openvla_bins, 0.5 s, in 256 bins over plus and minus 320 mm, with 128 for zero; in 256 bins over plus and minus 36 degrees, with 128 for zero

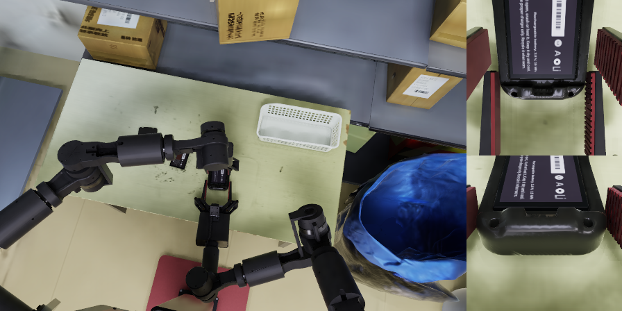R -50 94 1250, 6 -76 65, 100 7 -1, 72. L -48 49 1223, 0 31 95, 100 6 -2, 62. Camera 1238, 0 -30 -95

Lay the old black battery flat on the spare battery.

128 128 128 128 128 128 183 128 128 130 128 128 128 184
